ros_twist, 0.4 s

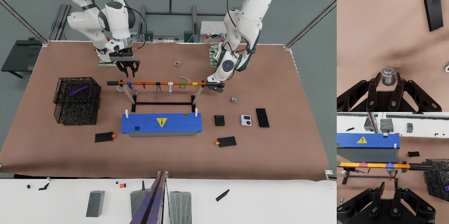R 391 -209 320, 43 1 -90, 2 -100 0, 36. L 297 407 23, -15 7 -99, -39 -92 0, 54. Camera 868 27 1050, -31 0 -95, -1 100 0

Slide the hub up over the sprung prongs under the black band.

right_twist: {linear: {x: 0.000, y: 0.000, z: 0.000}, angular: {x: 0.00, y: 0.00, z: 0.00}}
right_gripper: {position: 0.036}
left_twist: {linear: {x: -0.001, y: 0.001, z: -0.001}, angular: {x: 0.00, y: 0.00, z: 0.00}}
left_gripper: {position: 0.054}
